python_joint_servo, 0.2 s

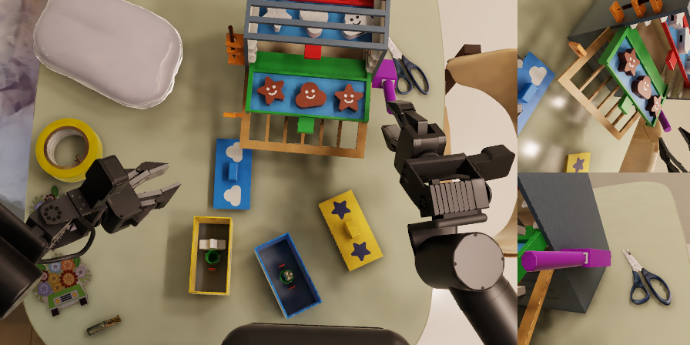R joints -1 -32 27 -118 -125 -26 -44, 490 -163 191, 74 28 -62, -64 0 -77, 40. L joints 27 64 -3 -127 39 23 -20, 361 208 203, 49 -66 -57, -81 -59 0, 29. Camera 163 45 1168, 22 1 -97, 5 -100 0
right.servo_j([-0.015, -0.550, 0.477, -2.056, -2.181, -0.449, -0.768])
right.gripper.move(0.040)
left.servo_j([0.463, 1.124, -0.047, -2.219, 0.679, 0.395, -0.354])
left.gripper.move(0.029)

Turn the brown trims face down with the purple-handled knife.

right.servo_j([-0.020, -0.535, 0.472, -2.052, -2.182, -0.459, -0.771])
left.gripper.move(0.030)
